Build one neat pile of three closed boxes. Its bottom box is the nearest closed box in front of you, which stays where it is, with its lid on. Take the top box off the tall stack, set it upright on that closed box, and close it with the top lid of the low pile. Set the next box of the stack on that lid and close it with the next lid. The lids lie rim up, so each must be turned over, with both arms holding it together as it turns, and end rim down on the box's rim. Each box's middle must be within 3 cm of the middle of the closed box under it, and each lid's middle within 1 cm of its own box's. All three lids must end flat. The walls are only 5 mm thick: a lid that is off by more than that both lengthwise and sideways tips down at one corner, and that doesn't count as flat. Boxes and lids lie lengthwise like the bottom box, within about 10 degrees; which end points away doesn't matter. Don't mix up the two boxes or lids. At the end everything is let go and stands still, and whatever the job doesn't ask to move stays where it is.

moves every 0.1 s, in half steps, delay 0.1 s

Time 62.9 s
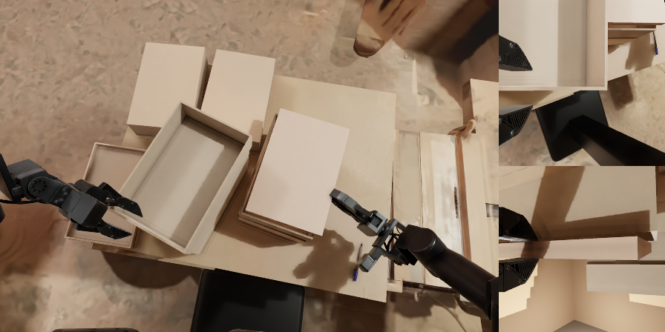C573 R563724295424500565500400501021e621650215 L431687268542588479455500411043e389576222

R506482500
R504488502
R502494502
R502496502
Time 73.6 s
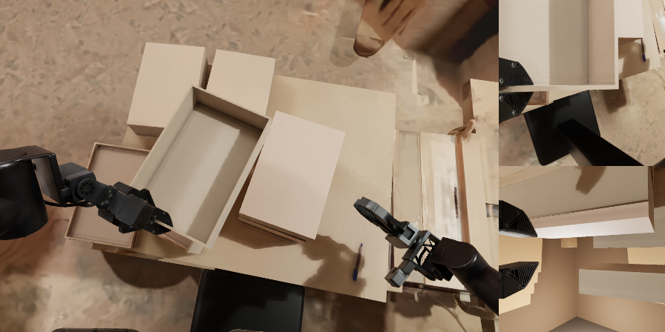C573 R578713287425500566500400500031e629640204 L457682267542588479457499410006e395571226

L588442506
L576450505
L542472503
L516488501
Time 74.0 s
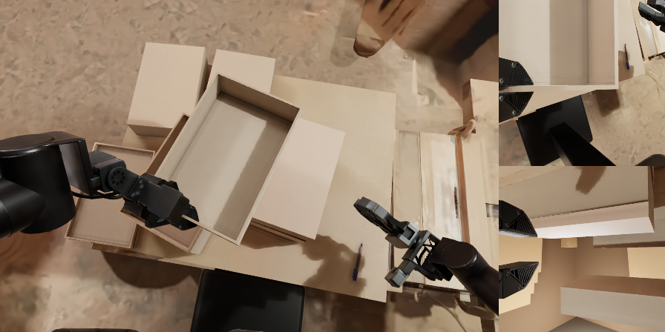C573 R578713287425500566500400500031e629640204 L470673268542588479456499410006e401566227

L504498500
L504496502
L504496502
L506496502
L504496502
L504496502
hold
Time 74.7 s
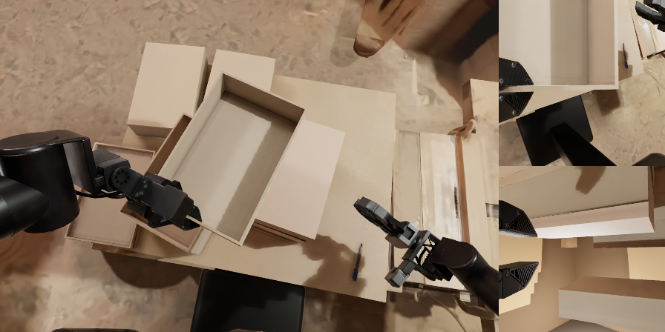C573 R578713287425500566500400500031e629640204 L471673268542588478455499411006e403565228

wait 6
L508504503e507496509
L532516508502498502495e528492530
L561536510502500504495e554488558
L588556498500504506495e576494583
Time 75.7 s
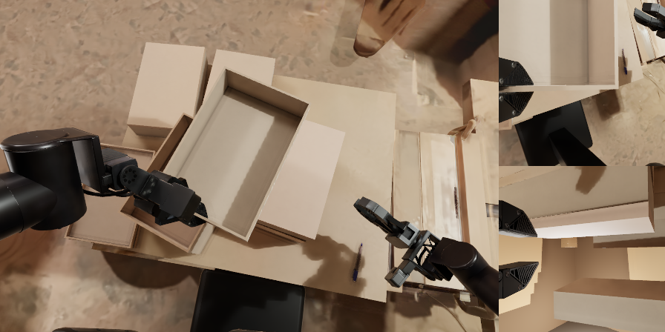C573 R578713287425500566500400500031e629640204 L476674271542589481456502410006e407564231

L608572477498506504495e591506599
L617580456496508502495e595518601
L611578436492510501495e592530595
L591566430490510499495e575536575
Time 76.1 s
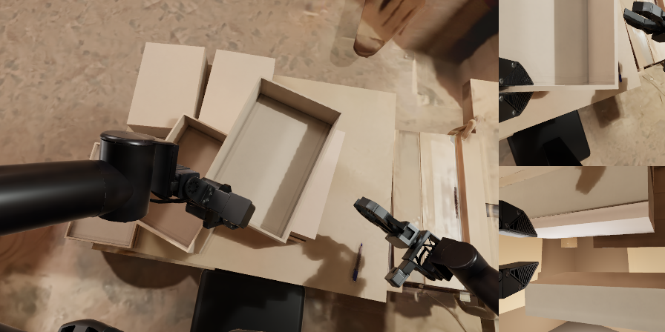C573 R578713287425500566500400500031e629640204 L499686268542589482455503411006e422565247

L558544446492508499495e549528549
L522522471494504502495e522516524
L503510492
L498504500
